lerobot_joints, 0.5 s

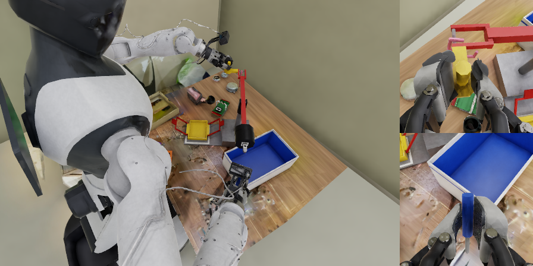R joints -30 22 -15 -127 -30 -5 -20, 296 -326 202, 75 47 -45, 52 -85 -2, 12. L joints 31 -54 -41 -75 28 -23 -31, 626 122 299, 59 -68 -43, -74 -67 4, 17. Camera -6 -477 919, 35 47 -81, 80 -60 0
{"right_j1.pos": -30.4, "right_j2.pos": 22.2, "right_j3.pos": -15.2, "right_j4.pos": -127.2, "right_j5.pos": -29.5, "right_j6.pos": -4.9, "right_j7.pos": -20.5, "right_grip.pos": 10, "left_j1.pos": 30.6, "left_j2.pos": -53.5, "left_j3.pos": -41.4, "left_j4.pos": -74.8, "left_j5.pos": 28.4, "left_j6.pos": -22.8, "left_j7.pos": -30.8, "left_grip.pos": 14}

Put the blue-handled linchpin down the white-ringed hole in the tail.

{"right_j1.pos": -26.8, "right_j2.pos": 18.8, "right_j3.pos": -18.6, "right_j4.pos": -125.8, "right_j5.pos": -31.0, "right_j6.pos": -4.0, "right_j7.pos": -40.4, "right_grip.pos": 0, "left_j1.pos": 31.3, "left_j2.pos": -53.3, "left_j3.pos": -40.8, "left_j4.pos": -74.1, "left_j5.pos": 28.6, "left_j6.pos": -22.9, "left_j7.pos": -31.2, "left_grip.pos": 9}
